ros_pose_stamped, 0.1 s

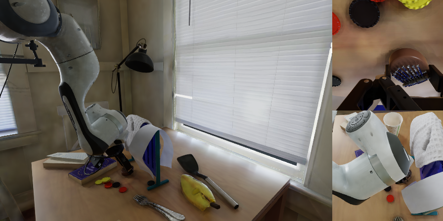R 584 138 20, 41 -6 -91, 17 99 1, 58. Camera 192 -506 481, 69 69 -24, 71 -71 -1
pose: {position: {x: 0.5839, y: 0.1381, z: 0.0200}, orientation: {x: 0.083, y: 0.974, z: -0.013, w: 0.210}}
gripper: {position: 0.0580}

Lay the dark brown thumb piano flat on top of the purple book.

pose: {position: {x: 0.5565, y: 0.1569, z: 0.0538}, orientation: {x: 0.084, y: 0.974, z: -0.017, w: 0.209}}
gripper: {position: 0.0181}
